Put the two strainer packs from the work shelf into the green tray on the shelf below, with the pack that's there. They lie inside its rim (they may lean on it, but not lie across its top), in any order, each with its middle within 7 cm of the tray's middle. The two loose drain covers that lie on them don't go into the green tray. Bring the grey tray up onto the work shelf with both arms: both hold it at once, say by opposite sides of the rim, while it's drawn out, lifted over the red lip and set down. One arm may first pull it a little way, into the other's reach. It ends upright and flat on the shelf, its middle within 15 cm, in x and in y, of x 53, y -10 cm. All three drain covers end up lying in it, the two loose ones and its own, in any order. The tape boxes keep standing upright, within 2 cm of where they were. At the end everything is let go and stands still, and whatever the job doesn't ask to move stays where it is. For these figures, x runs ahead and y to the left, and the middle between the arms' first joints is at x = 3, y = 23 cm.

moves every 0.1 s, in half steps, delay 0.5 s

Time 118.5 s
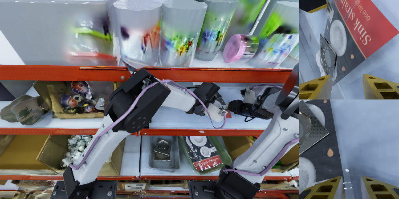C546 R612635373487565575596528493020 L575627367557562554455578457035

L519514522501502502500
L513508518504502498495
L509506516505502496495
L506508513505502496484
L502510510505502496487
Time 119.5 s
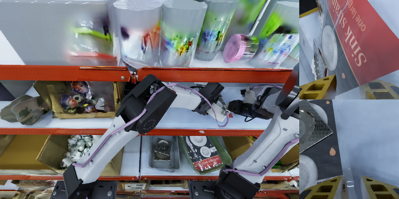C546 R612635373487565575596528493020 L580631371555565552452576456023

L483520497494498505486
L483520497492498506490
L482520495492498506490
L482520495492498506490
L482520495492498506490
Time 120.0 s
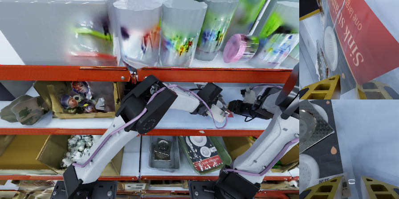C546 R612635373487565575596528493020 L581631371558561554454579460014

L483520497492498506490
L483520497492498506490
L485520496492498506490
L485516496494498505490
L488516497494498505490
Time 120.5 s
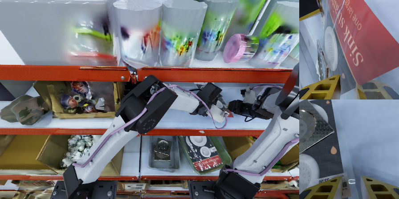C546 R612635373487565575596528493020 L581631371558561554454580461014

L489516496494498505490
L490516498494498505490
L492516497494498505490
L492516497495498504490
L492516497495498504490
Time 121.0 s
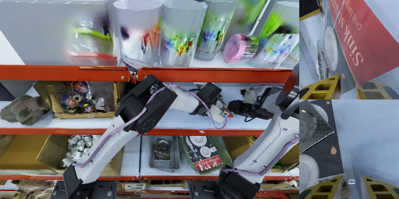C546 R612635373486565575596528493020 L581631371558561554454579461014

L493516499495498504490
L493516499495498504490
L493516499495498504490
L493516499495498504490
L495516498
L495516498
L495516498
L495516498
L495514498
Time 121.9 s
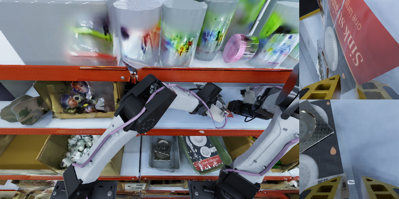C546 R612635373486565575596529493020 L580631371558561554453579460014

R500498496498498501500 L495514498496498502506
R499496489495496504500 L495514498
R509476496504492498500 L495514498
R518456501510488493500 L495514498
R530440499520486486508 L491520495494494507500
R539426500528484480508 L487528491492490510500
